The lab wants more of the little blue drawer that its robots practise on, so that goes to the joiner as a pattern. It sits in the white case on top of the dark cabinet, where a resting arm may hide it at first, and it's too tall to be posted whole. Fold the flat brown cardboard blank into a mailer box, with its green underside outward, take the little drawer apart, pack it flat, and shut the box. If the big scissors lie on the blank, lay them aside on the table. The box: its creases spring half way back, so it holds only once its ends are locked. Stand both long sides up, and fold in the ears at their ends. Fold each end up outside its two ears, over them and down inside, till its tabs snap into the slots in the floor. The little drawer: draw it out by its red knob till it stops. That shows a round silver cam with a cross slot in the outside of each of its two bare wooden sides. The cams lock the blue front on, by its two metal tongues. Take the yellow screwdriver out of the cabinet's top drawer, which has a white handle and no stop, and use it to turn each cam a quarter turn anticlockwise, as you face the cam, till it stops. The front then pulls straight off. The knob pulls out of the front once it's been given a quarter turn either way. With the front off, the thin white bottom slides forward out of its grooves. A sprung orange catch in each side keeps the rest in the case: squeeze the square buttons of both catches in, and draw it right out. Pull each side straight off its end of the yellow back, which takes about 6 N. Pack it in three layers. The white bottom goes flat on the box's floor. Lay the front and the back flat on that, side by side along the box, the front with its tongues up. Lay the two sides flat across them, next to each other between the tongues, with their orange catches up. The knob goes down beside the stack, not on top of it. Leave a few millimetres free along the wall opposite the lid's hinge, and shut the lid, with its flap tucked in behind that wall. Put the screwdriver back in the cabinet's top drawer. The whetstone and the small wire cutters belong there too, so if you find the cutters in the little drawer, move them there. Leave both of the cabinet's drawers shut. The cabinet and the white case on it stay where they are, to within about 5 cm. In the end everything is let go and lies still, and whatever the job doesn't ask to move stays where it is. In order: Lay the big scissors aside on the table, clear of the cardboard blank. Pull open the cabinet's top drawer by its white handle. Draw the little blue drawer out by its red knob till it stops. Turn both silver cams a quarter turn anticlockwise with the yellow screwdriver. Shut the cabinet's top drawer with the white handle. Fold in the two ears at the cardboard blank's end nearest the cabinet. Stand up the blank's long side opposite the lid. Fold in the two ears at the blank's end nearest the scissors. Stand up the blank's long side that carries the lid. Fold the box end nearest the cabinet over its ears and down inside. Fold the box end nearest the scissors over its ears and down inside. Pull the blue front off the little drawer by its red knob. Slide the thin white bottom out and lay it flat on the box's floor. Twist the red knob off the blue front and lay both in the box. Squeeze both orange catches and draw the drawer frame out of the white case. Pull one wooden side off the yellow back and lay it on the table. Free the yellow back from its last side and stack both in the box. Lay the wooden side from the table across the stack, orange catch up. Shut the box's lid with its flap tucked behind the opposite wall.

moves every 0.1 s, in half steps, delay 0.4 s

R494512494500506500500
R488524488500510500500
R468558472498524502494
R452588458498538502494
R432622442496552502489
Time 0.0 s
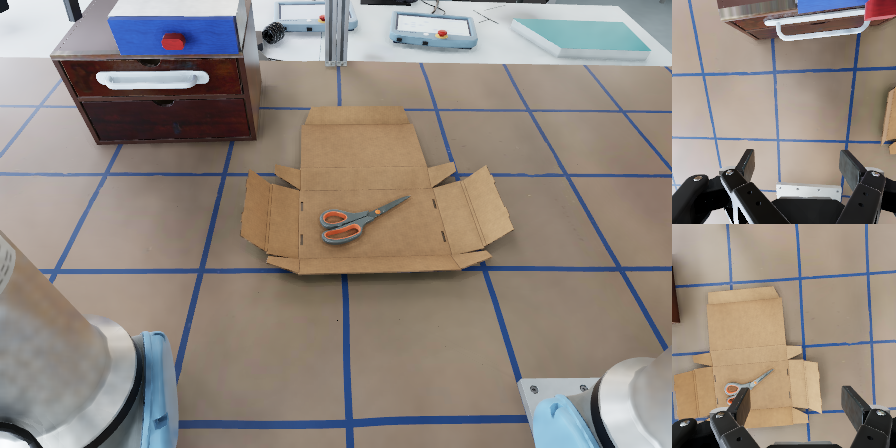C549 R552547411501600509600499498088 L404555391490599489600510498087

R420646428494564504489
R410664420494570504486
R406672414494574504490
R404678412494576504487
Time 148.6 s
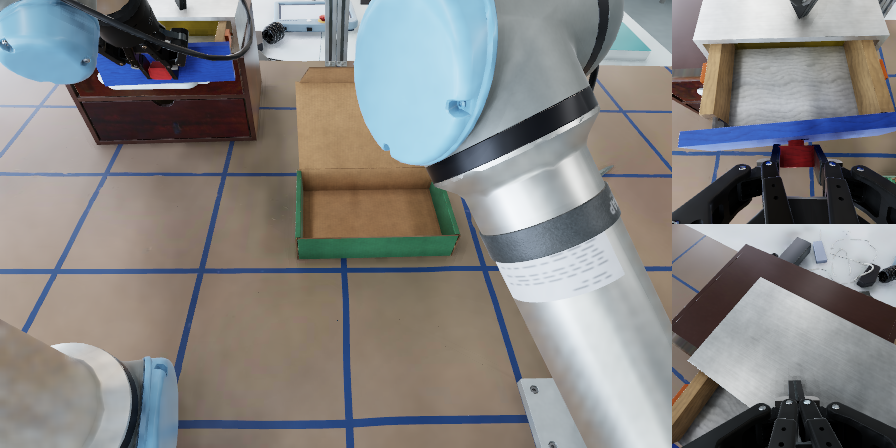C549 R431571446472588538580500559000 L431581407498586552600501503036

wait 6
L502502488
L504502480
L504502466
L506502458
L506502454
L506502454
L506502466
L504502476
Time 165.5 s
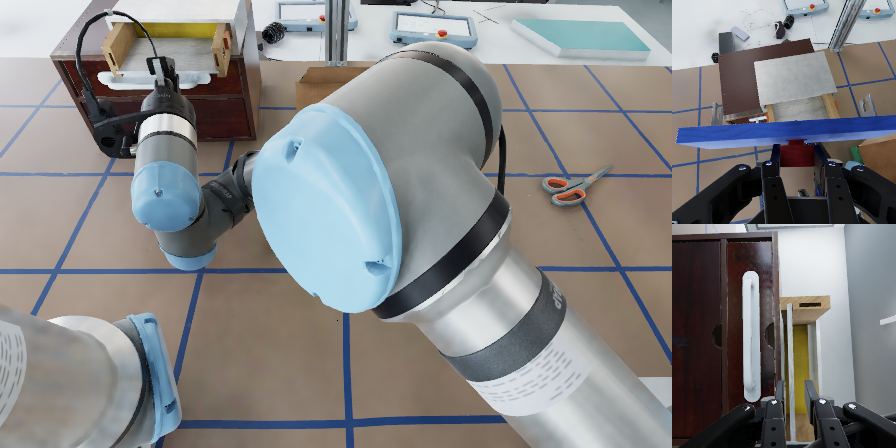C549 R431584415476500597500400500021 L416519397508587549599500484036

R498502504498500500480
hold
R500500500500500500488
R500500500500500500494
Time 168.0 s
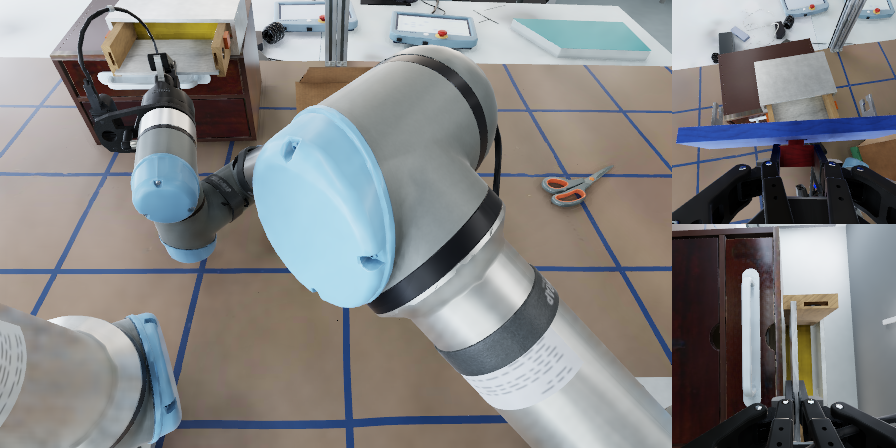C549 R430584418476500597500400500006 L416519398508587549599500484036

R500496494
R500496496
R500496496
R500496498
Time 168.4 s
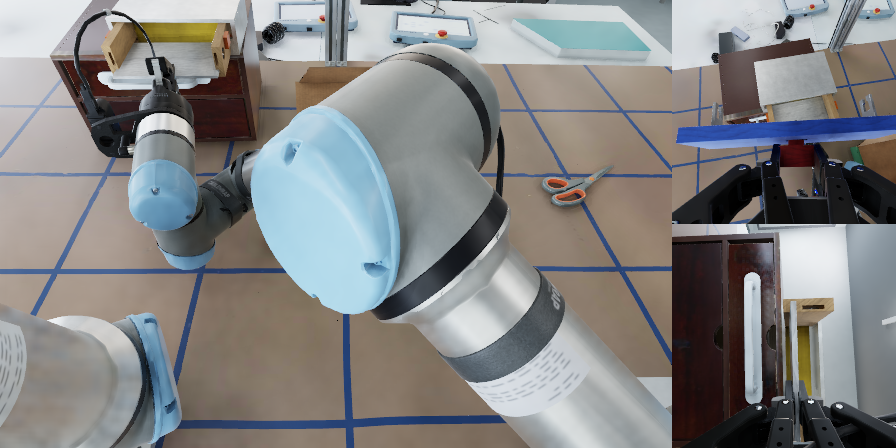C549 R430584415476500597500400500006 L416519398508587549599500484036

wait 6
R500500488 L514498504
R502500478 L530496506
R502500460 L574490514
R502502448 L614484522
R504502434 L646480528
R504502426 L668478530
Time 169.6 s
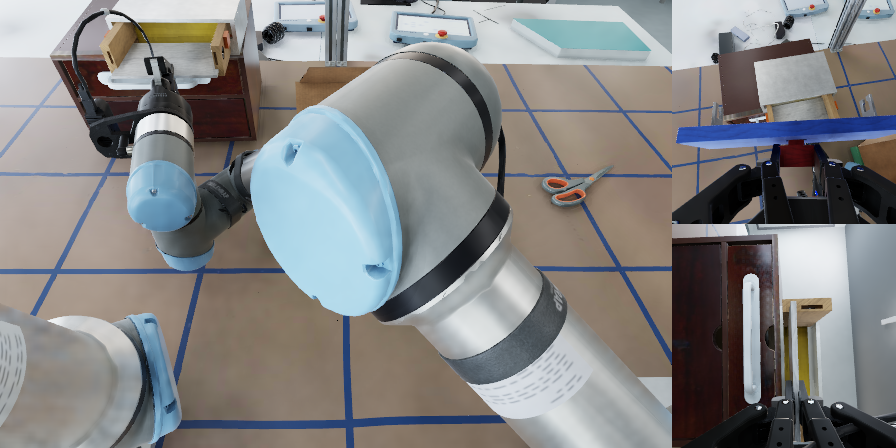C549 R430584414476500597500400500006 L417519398508587549599500484036

R504502420 L648482526
R504502416 L624484522
R504502414 L584490514
R504502412 L552494508
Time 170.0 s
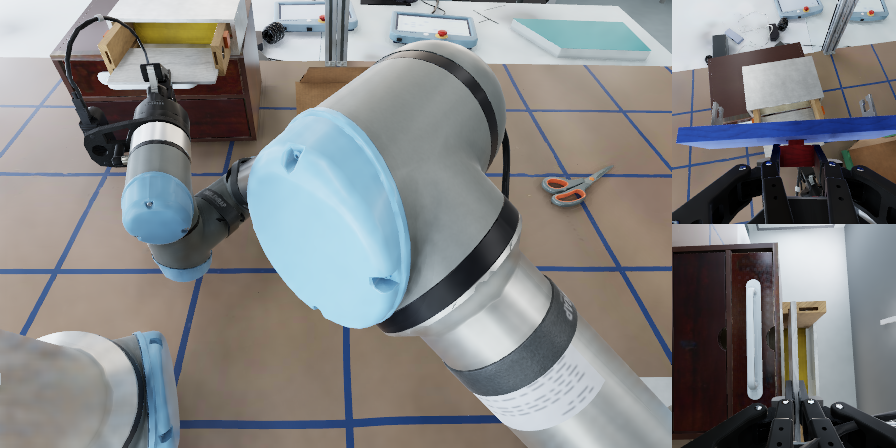C549 R430584408476500597500400500006 L428518400508587549599500484036

R504502420 L528496504
R504502426 L514498502
R504502448 L506500502
R502502466
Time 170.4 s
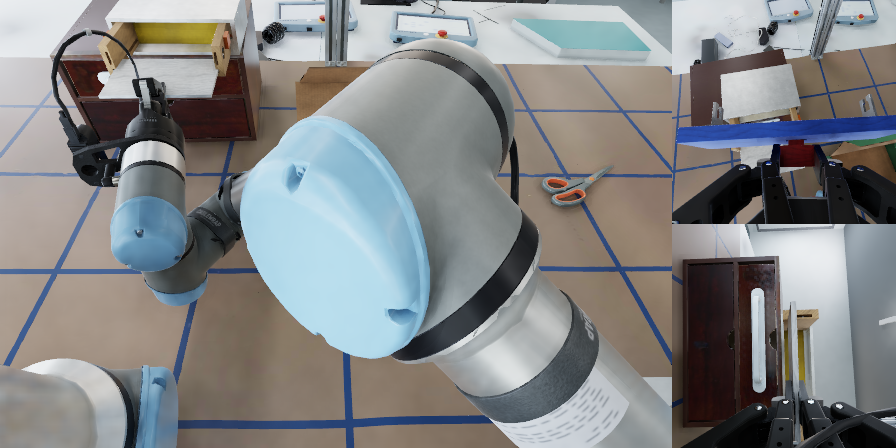C549 R431584398476500597500400500006 L444516403508587549599500484036

R502502482
R500502490
R500502496
hold
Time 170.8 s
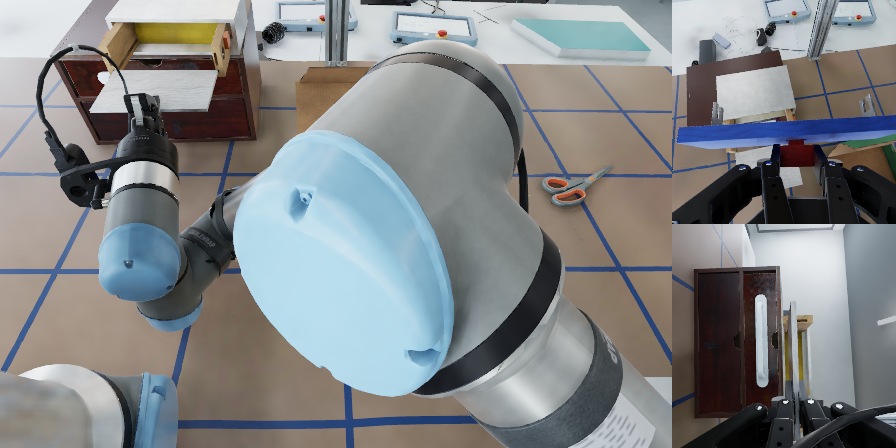C549 R431584389476500597500400500006 L446515403508587549599500484036

hold
hold
hold
hold
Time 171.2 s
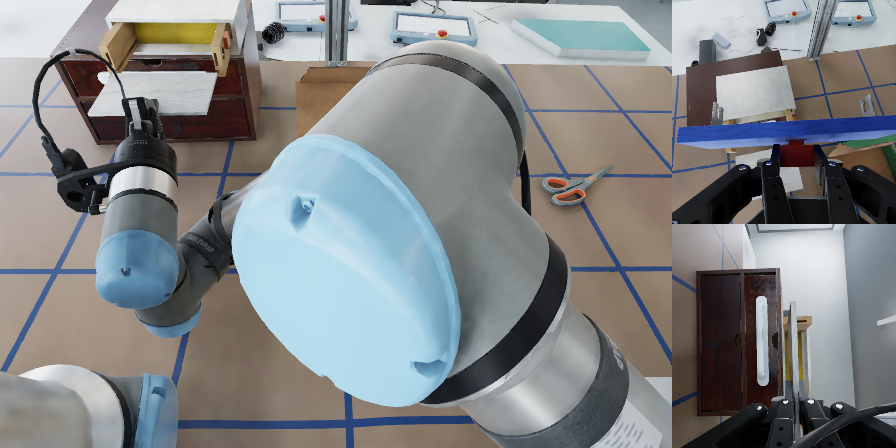C549 R431584388476500597500400500006 L447515403508587549599500484036

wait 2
R510500496494500500494
R520500490486500498494
R550498476464500498494
R576496464446500498494
R608498454428500498494
R634502444416500496494
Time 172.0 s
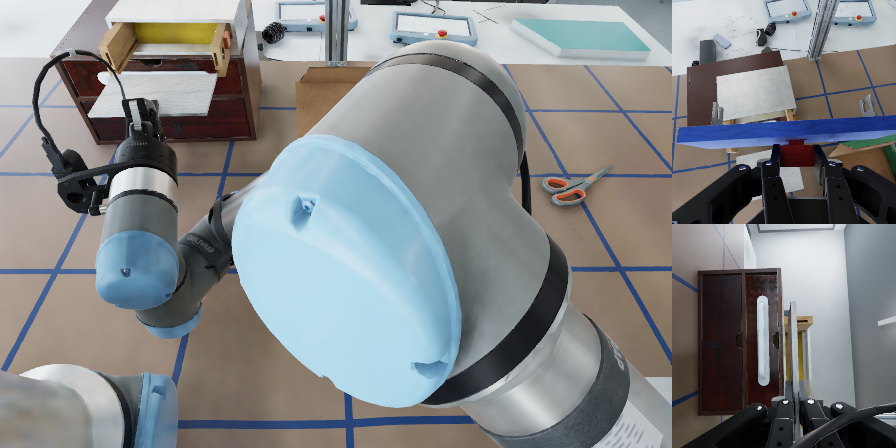C549 R431584387476501597500400501006 L446515403508587549599500484036

R664510440408502496494
R686516436402502496494
R702526440410502496494
R708532444420502496494
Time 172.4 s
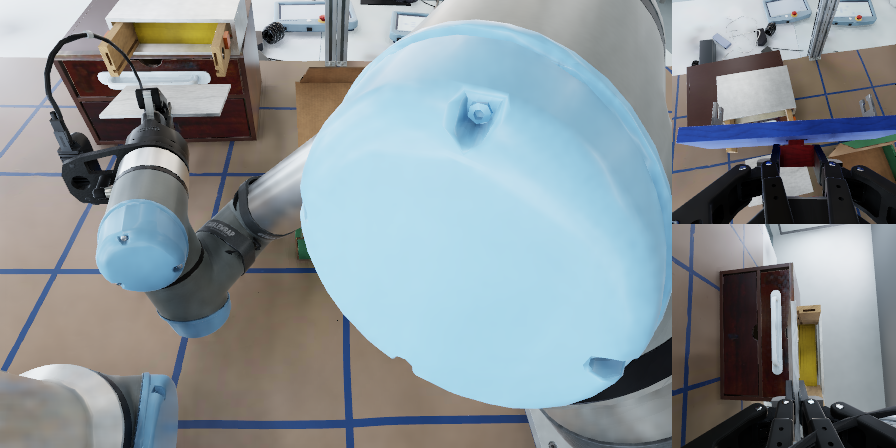C549 R437583385476516596499401516006 L446515403508587549599500484036

R712542458440502498494
R712548470460502498494
R710552480474502500494
R708556488484502500494
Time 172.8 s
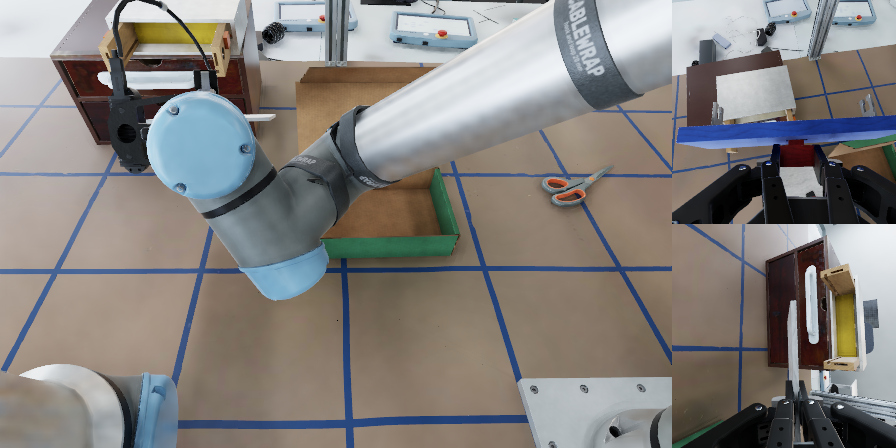C549 R459584378476554580496417555006 L446515403508587549599500484036

R702564500488502500494
R694572512490500500494
R678582526490500500494
R662590538492500500494
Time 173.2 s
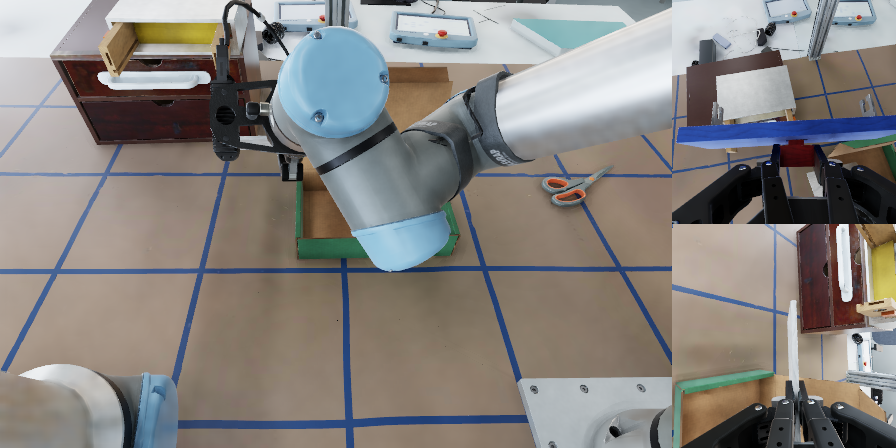C549 R485589374478570568496430571006 L446515403508587549599500484036

R626578536492500500494
R598566534
R562546522
R538528514
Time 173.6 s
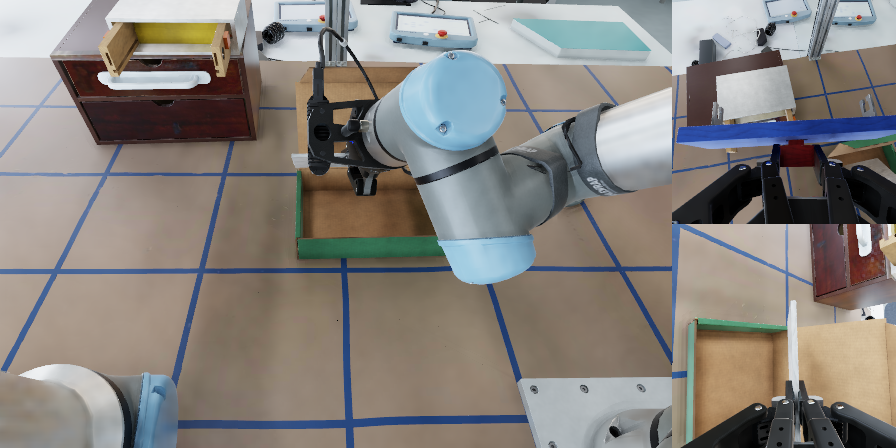C549 R508598375478573564496434575006 L446515403508587549599500484036

R520516508
R510508504
R504504502
hold
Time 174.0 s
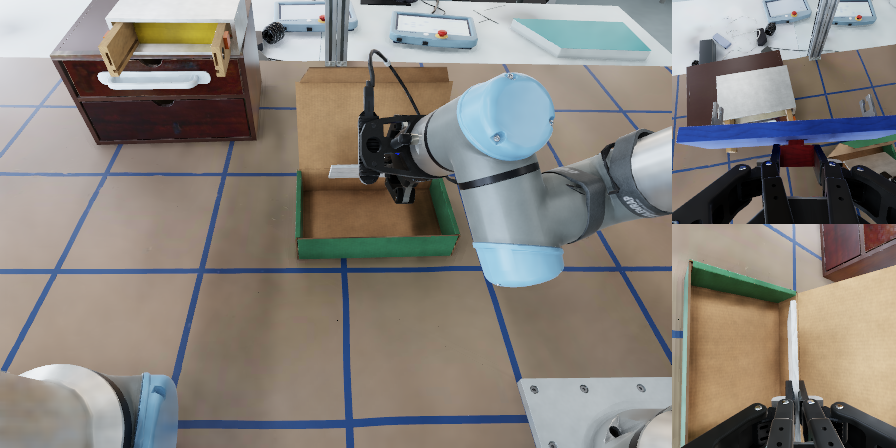C549 R521606379478575562496435576006 L446515403508587549599500484036

hold
hold
hold
R500512502
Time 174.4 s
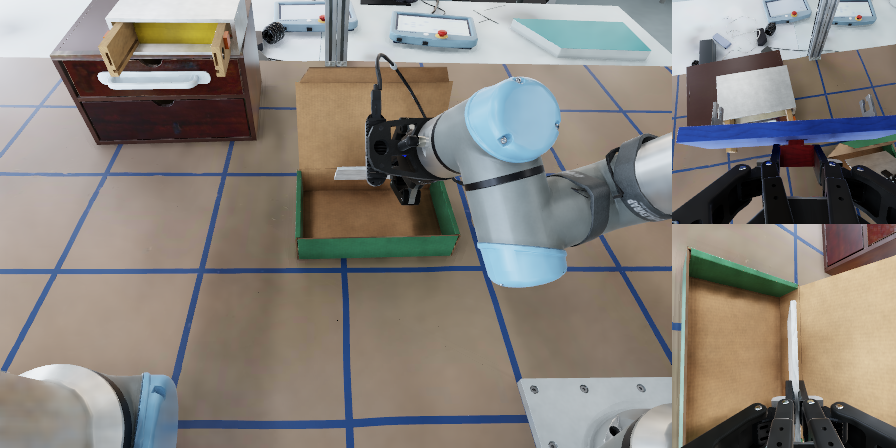C549 R523607380478575562496436577006 L446515403508587549599500484036

R500524506
R500544510
R500560514
R500560514
R502554512
R502544510
R500536508
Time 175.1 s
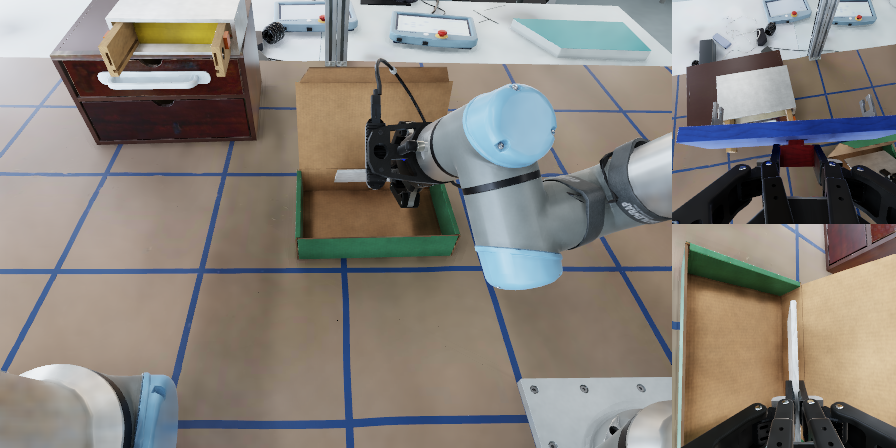C549 R523610381478575562496436577006 L446516403508587549599500484036

R500524506
R500516504
R500508502
hold
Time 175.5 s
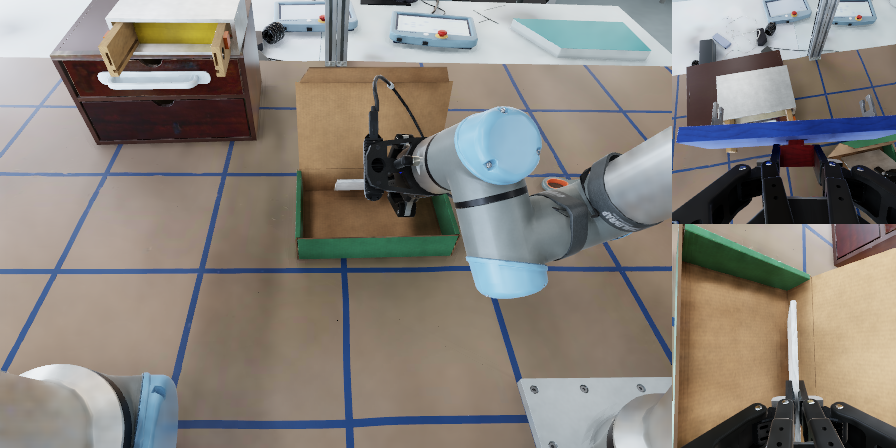C549 R523616382478575562496436577006 L446516403508587549599500484036

hold
hold
R500498502496500500514
R502496502494500500511
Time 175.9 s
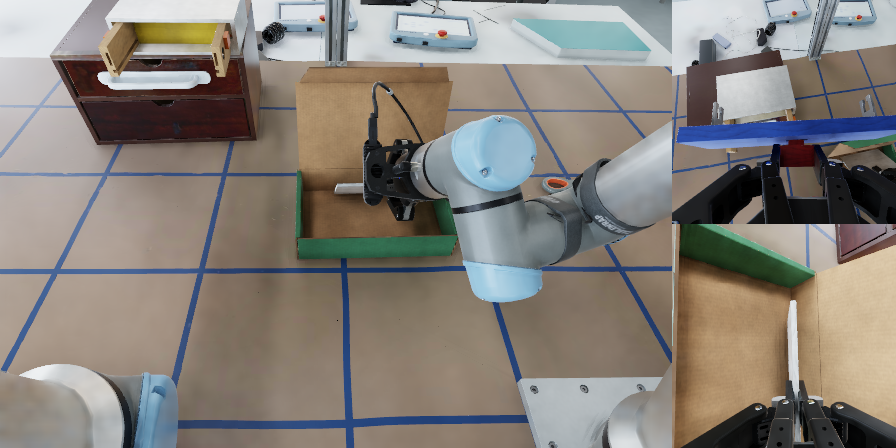C549 R523619383478575562496436577006 L446516403508587549599500484036

R502502496486500500520
R504506492482500500520
R502518482474500498523
R502528476468500498513
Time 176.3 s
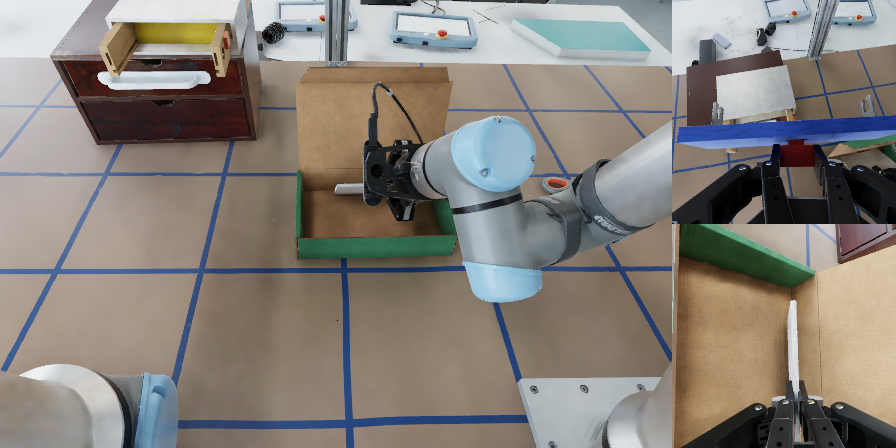C549 R523620383478576562496436577006 L446516403508587549599500484036

R502536472464500498514
R502540470462500498510
R502544472458500498510
R502546474458500498507
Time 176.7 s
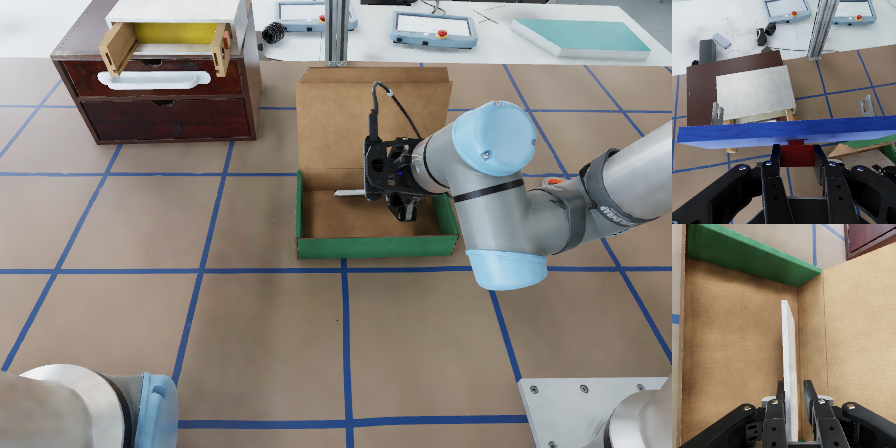C549 R524621382478580556496442581023 L446516403508587549599500484036

R500548478456500498508
R500548480456500498506
R500548486460500498508
R500548490462500498506
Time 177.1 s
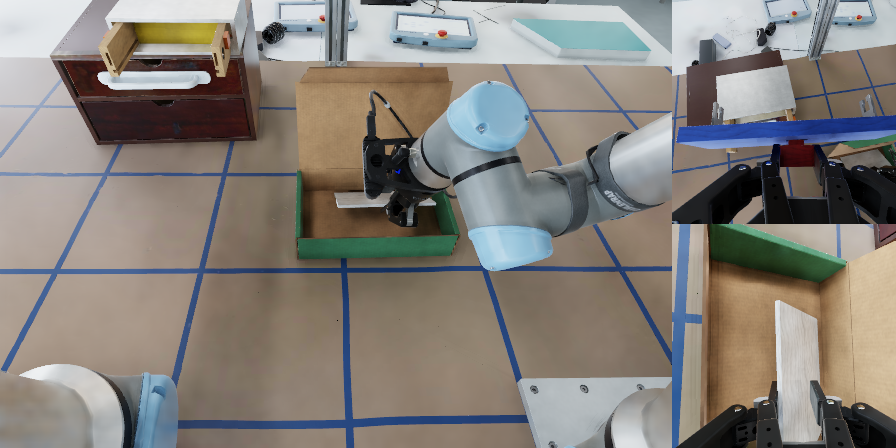C549 R524626378479588542495456590034 L446516403508587549599500484036

R500536488472500500505
R500524486482500500500
R500514488490500500500
R500508492
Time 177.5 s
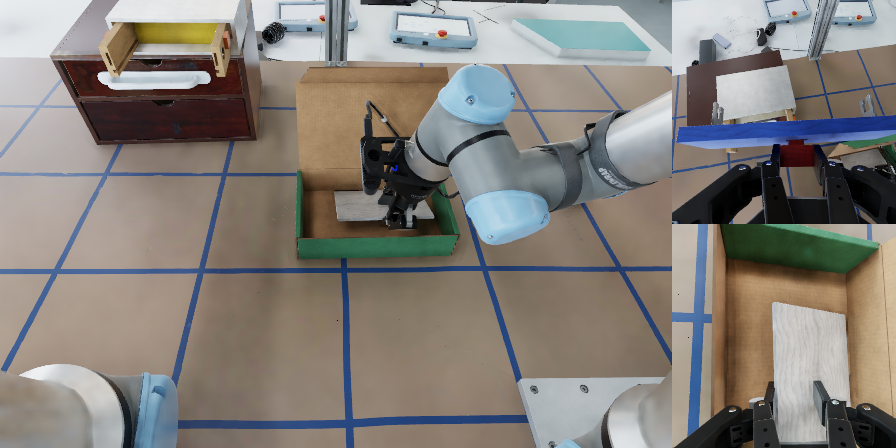C549 R524632376480595526495473596040 L446515403508587549599500484036

R500504494
hold
hold
hold
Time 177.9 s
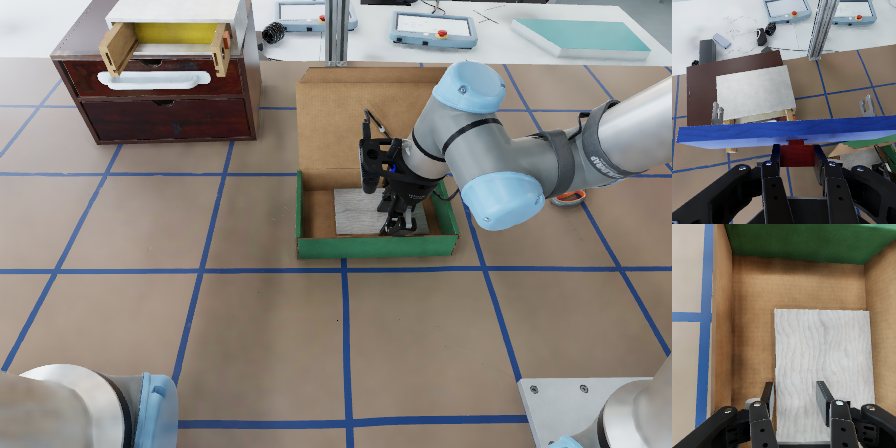C549 R524635375480597517495482598045 L446515403508587549599500484036

R500486498
R500472498
R500434500
R498400502
R492372500506492504500
R488356496510484508500
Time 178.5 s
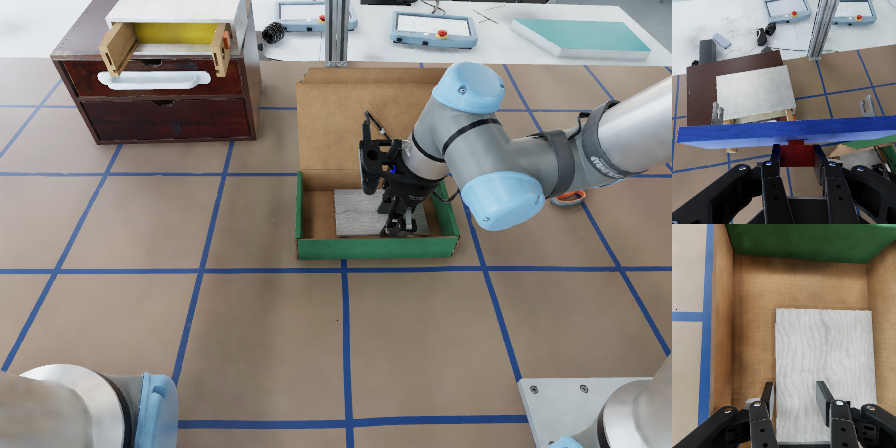C549 R524635374480597516495482598045 L446515403508587549599500484036

R474336486520466516509 L506508492502506498490
R462320480530450522509 L514516486504514496490
R452308474538436528516 L532542466510536490490
R444300470544426532516 L550566448514554484490
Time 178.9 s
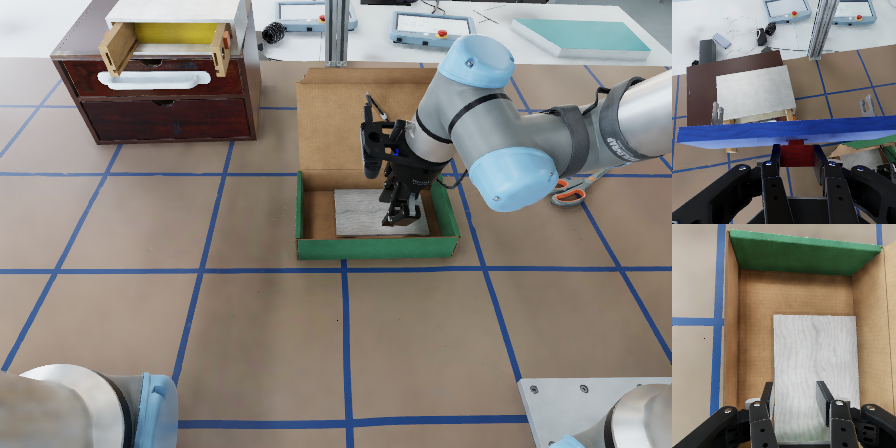C549 R524625374480597516494482598045 L446515403508587549599500484036

R440296466548422534518 L566588430520574478490
R438294464548420534513 L580602416524586474490
R440308470548422534514 L586610408526594472490
R442324474548424534511 L590614404528598470490
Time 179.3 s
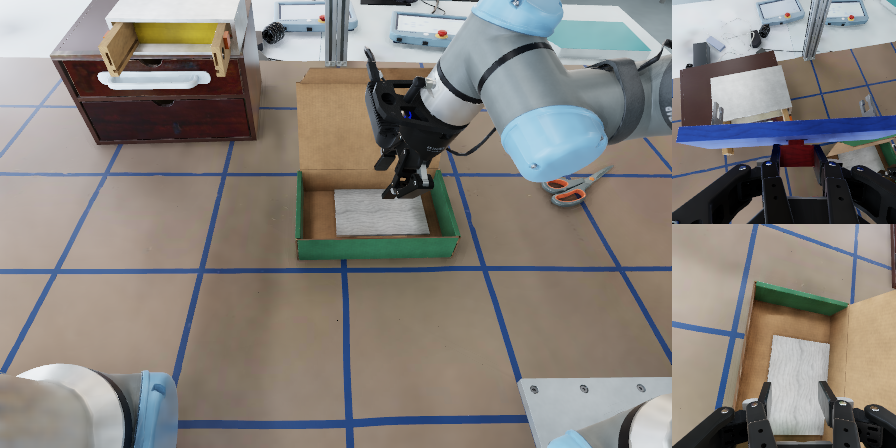C549 R520605372468592521478471593052 L448517402513586550598498478036

R448350480548422534510 L592616402528598468490
R452370486548422536507 L592616400528600468490
R454386490550420536507 L592616400528600466490
R454394494550418536505 L592616400528600466490
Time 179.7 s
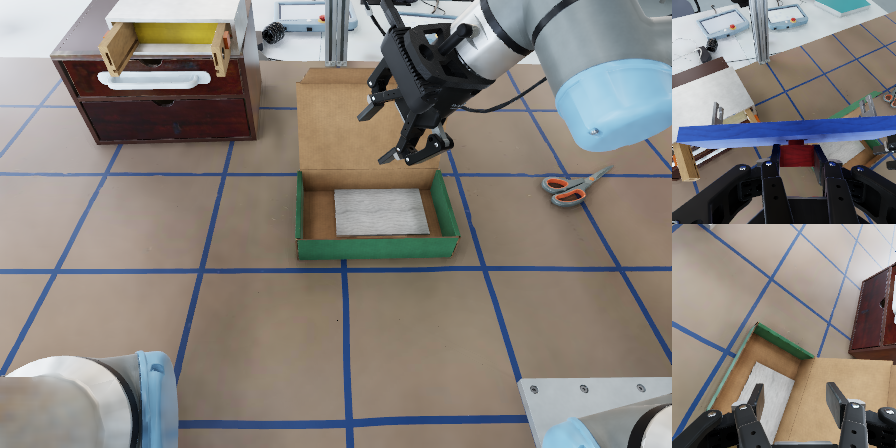C549 R512581368448582524456450575065 L457529392538579548584492446036

R456400496550420536506 L588612402528596466490
R456404498550420536505 L584608406526592468490
R464420500542432532505 L568588422522576472490
R470434500534446526500 L556570436516560478490
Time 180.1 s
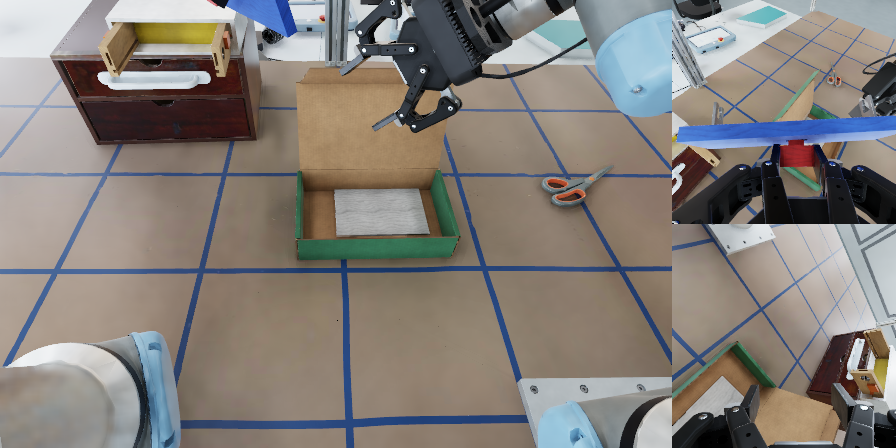C549 R506565366430569518444431546073 L468543380565568533553491415036

R480454502524464518500 L538546456510540484490
R488470502514478512500 L524528472506524490490
R494484502508488506500 L512516484502512494490
R498490502504494504500 L506510492502506498490
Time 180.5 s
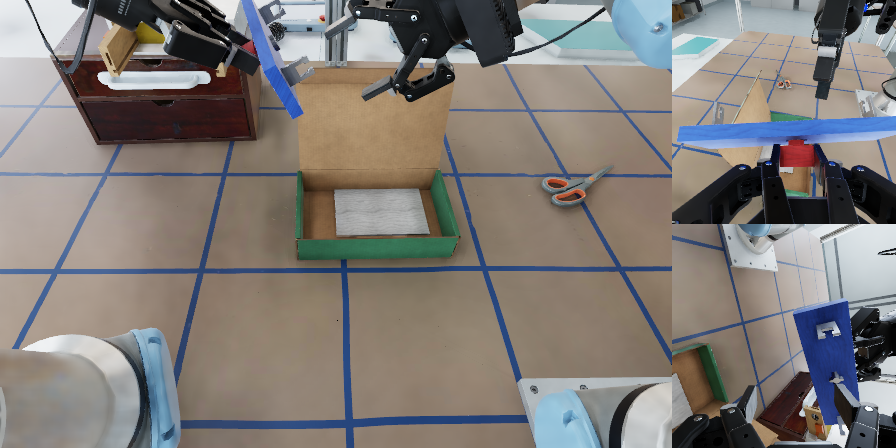C549 R501554365417556504445417513078 L477556370582556511516497401036

R500494502 L504506496
L502504496
L502502498
hold
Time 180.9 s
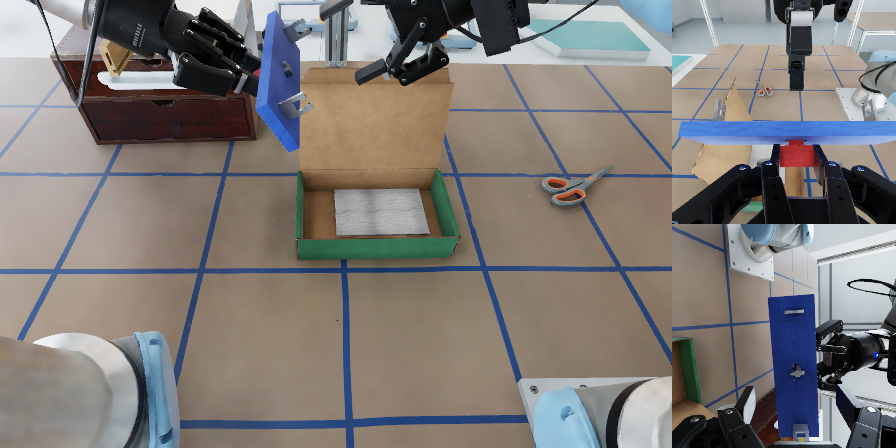C549 R499550365414550498450414500080 L481560366585552502503500400036

hold
hold
hold
R486510498
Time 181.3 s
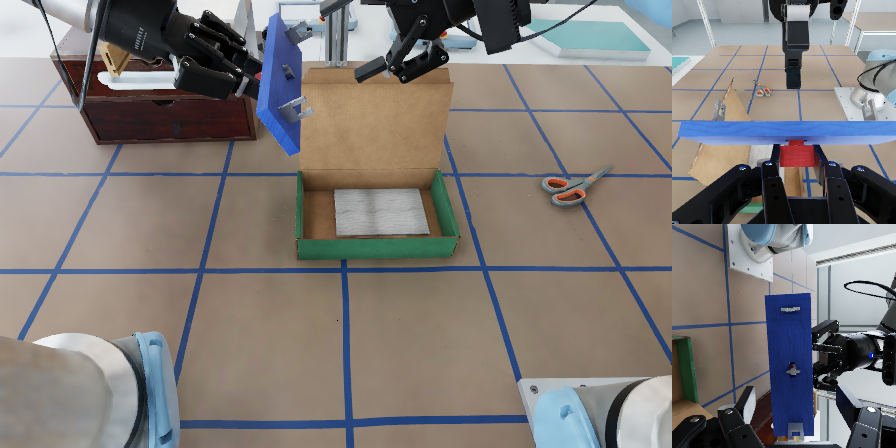C549 R499550365413550498450413499080 L481561365586552502502500400036

R472520498502500502500
R444538498502498504500
R422552496502496506500
R418554496502496506500
R420552496502496506500
R434542494
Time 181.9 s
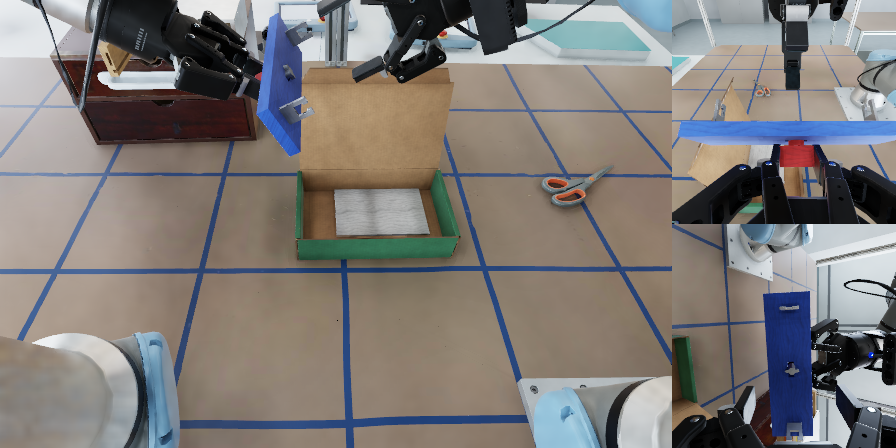C549 R498550365413550498450413499080 L481561365586552502502500400036

R446534494
R464522496
R478514496
R488508498500500500460
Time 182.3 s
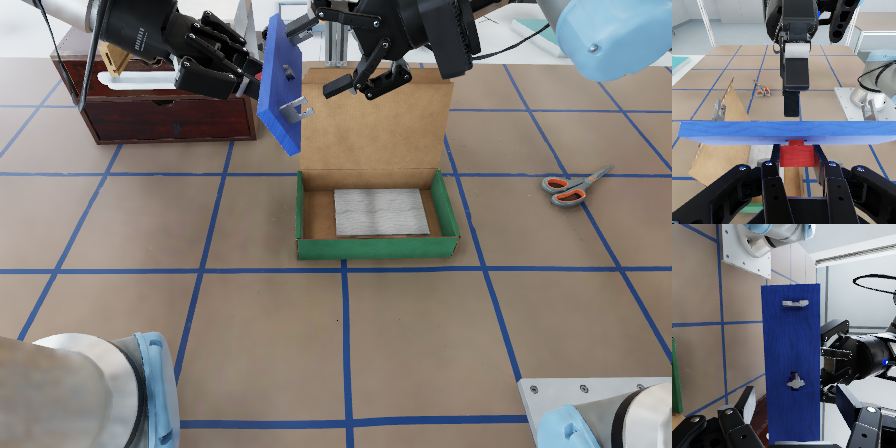C549 R488556365412548497453412497080 L481561365586552502502500400036

R494506498500500500460
R496504498500500500460
R498504498
R498504498500500500460
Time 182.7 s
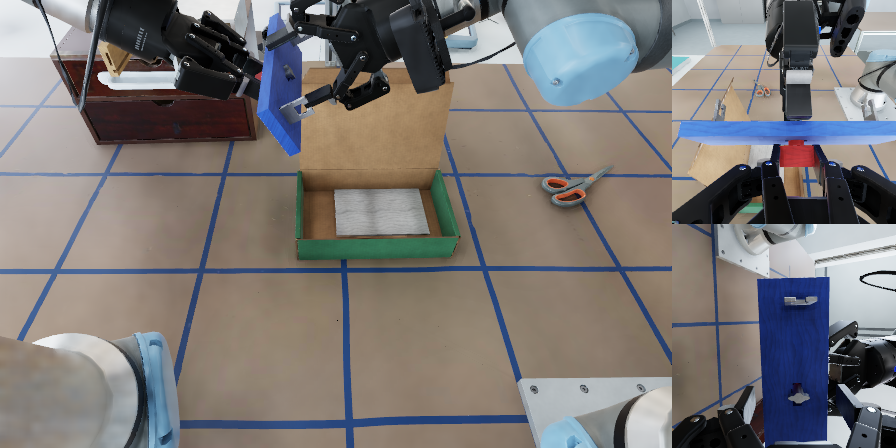C549 R483559365412547497454412496080 L481561365586552502502500400036

R500502498500500500460
R500502498500500500460
R500502498498500500460
hold
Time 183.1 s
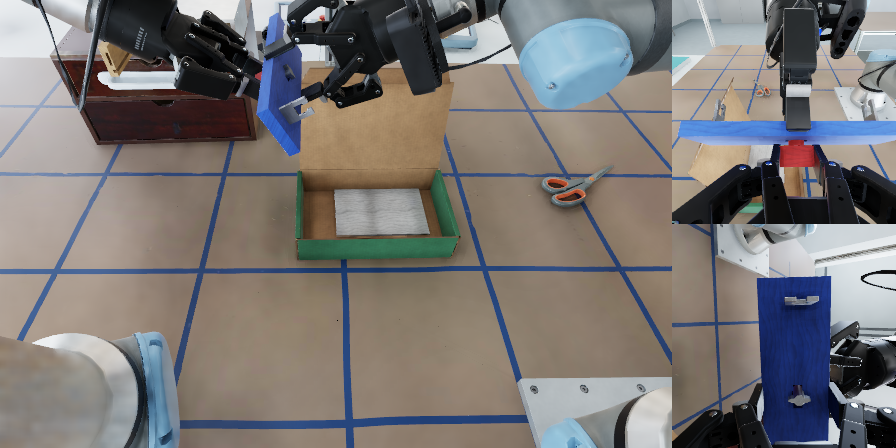C549 R483559365412547497454411496062 L481561365586552502502500400036

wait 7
R500500500490506498490
R500500500478510498490
R500500498456522498490
R500500498438532498490
R500500498424540496490
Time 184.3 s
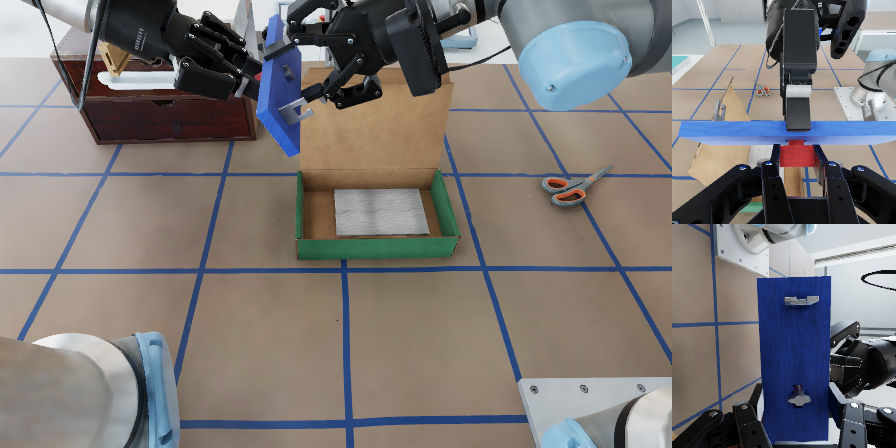C549 R483559365411546497454411497062 L481561365585552502502500400036

R502500500416546496490
R502500500418544496490
R502500500422542496490
R502500500428538498490
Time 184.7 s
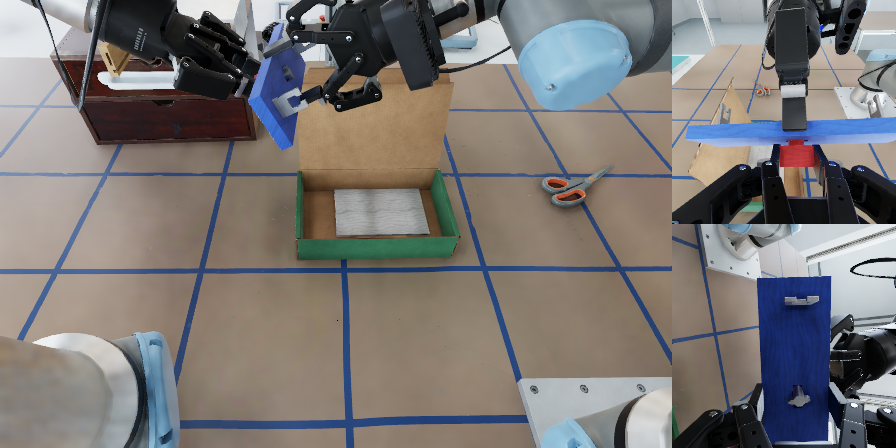C549 R483559365412547497454413514062 L481561365585552502502500400036

R502500500432536498490
R502500500426538498490
R500500500420542498490
R500500500414546496490
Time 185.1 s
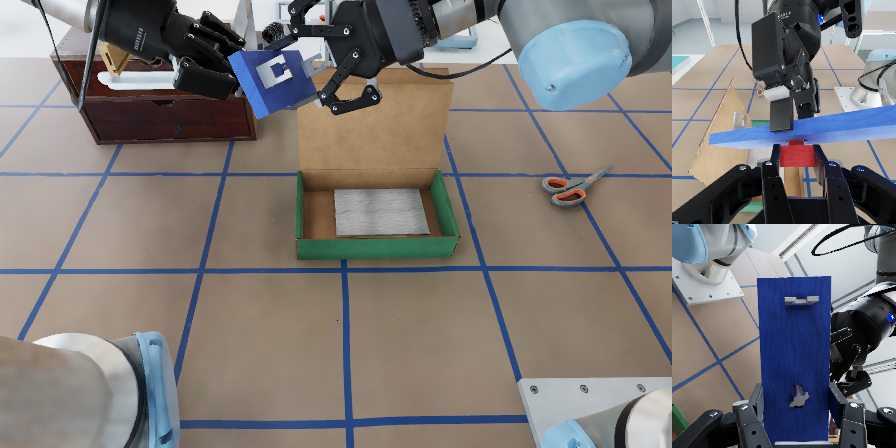C549 R483559365412547497458424550062 L481561365585552502502500400036

R500500500410548496490
R500500500420542496490
R500498500432536498490
R500498498454524498490
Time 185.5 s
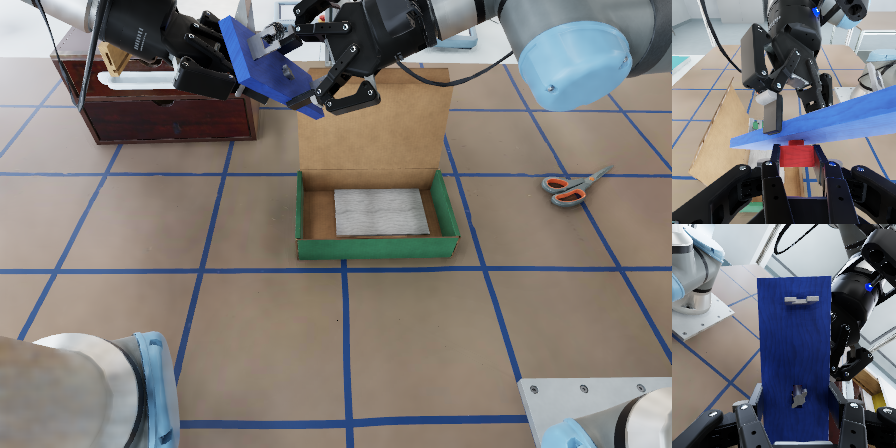C549 R483559365412547497466441573062 L481561365585552502502500400036

R500498498470516500490
R500498498484508500490
R500498498492504500490
hold
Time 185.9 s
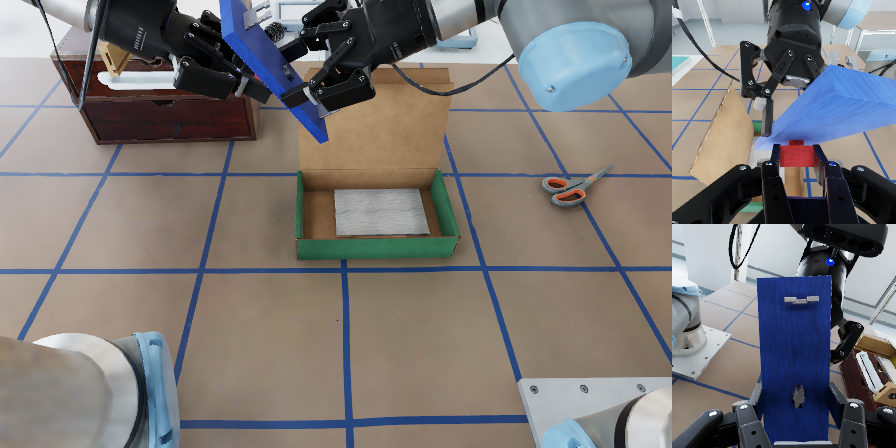C549 R483560365412547497482471594062 L481561365585552502502500400036

hold
hold
R500498500492504500490
R500498500482508500490
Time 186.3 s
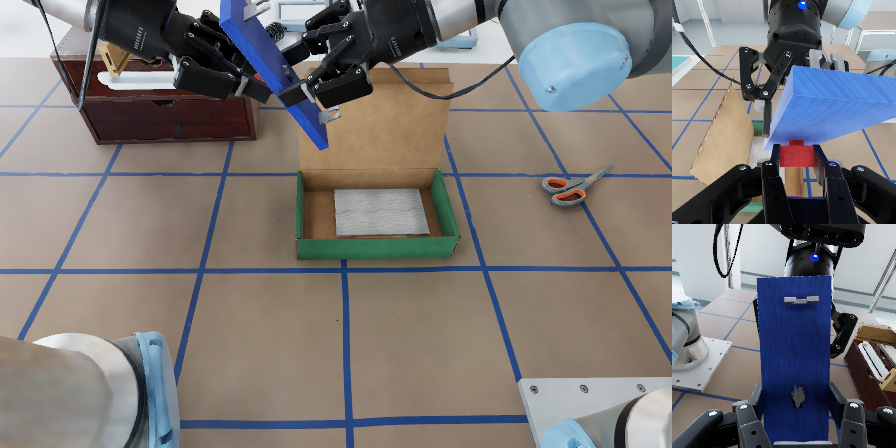C549 R483560365412547497488483598062 L481561365585552502502501400036

R500498500476512500490
R500498500470516500490
R500498500476514500490
R500498500482510500490
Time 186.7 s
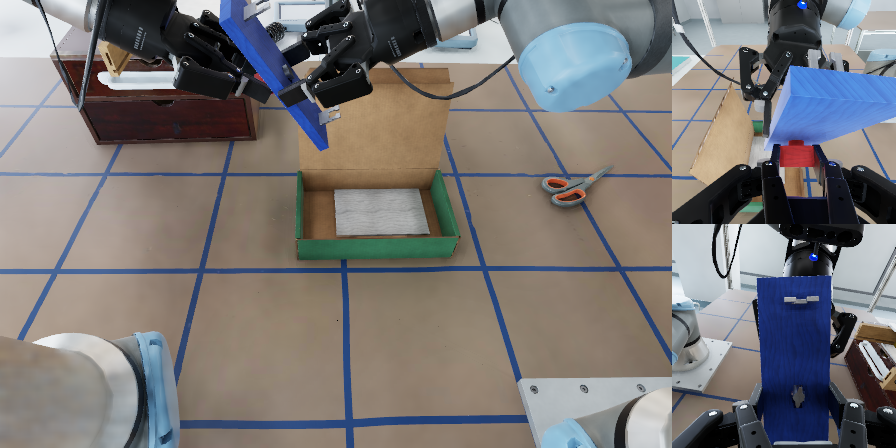C549 R483560365412547497489485598062 L481561365585552502502500400036

R500498500490506500490
hold
hold
hold
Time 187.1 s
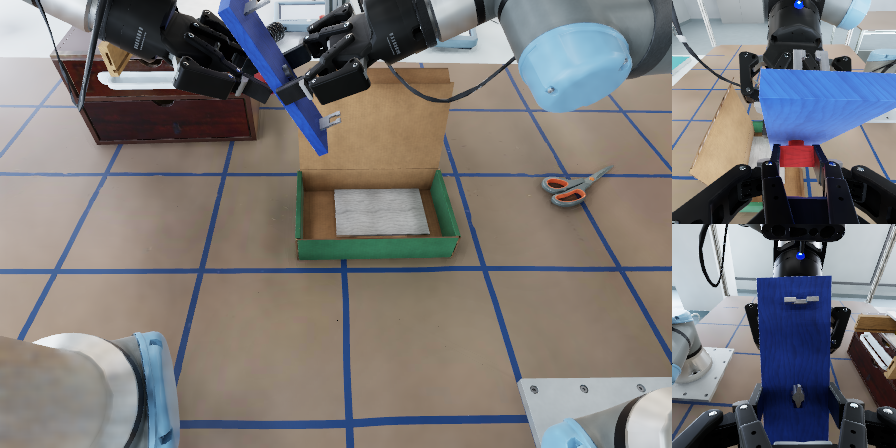C549 R483560365412547497494495600062 L481561365585552502502501400036

hold
R504494500
R510492500
R514490500
